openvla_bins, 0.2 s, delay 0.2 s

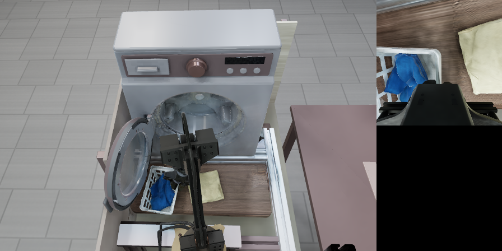R -32 185 953, -19 58 80, 97 24 5, 7. Camera 927, -4 -59 -80

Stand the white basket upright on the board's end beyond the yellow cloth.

133 122 121 129 127 129 0
